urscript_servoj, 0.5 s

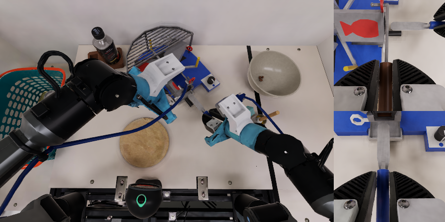R joints 8 70 -31 45 25 -63, 285 -165 91, 53 38 -76, 59 -81 0, 16. L joints -42 98 -84 -9 53 17, 319 -23 165, 29 -40 -87, -81 -59 1, 15. Camera 145 -25 588, 30 0 -95, 1 -100 0
servoj([0.1369, 1.2210, -0.5353, 0.7869, 0.4324, -1.1015]) # right
rq_move(212) # right
servoj([-0.7264, 1.7157, -1.4748, -0.1587, 0.9224, 0.2999]) # left
rq_move(214) # left

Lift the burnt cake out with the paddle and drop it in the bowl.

servoj([0.1494, 1.2187, -0.5255, 0.8127, 0.4018, -1.1169]) # right
rq_move(255) # right
servoj([-0.7024, 1.5964, -1.3613, -0.1589, 0.9261, 0.3273]) # left
rq_move(255) # left
